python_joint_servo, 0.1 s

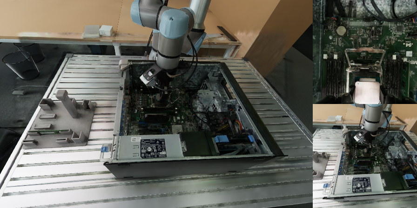R joints 61 -100 143 -134 -90 62, 337 -38 61, 0 -1 -100, 100 -2 0, 45. Camera 740 -135 511, -62 12 -77, 9 99 8
arm.servo_j([1.060, -1.740, 2.499, -2.331, -1.578, 1.086])
arm.gripper.move(0.045)

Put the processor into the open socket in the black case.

arm.servo_j([1.060, -1.720, 2.510, -2.363, -1.578, 1.086])
arm.gripper.move(0.005)
